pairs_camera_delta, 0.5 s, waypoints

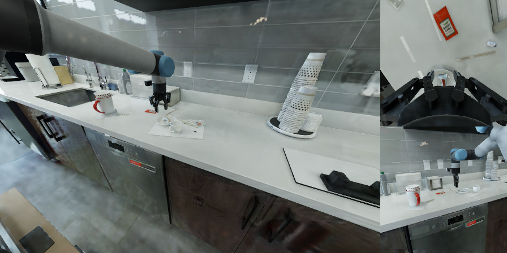R -175 -109 752, -3 86 51, 70 -34 63, 54. Camera 364, 3 -86 -51

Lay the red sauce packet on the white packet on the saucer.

position x=-94 y=-43 z=+91 rotation rx=+0.9 ry=-24.7 rz=-14.9 grip=+1
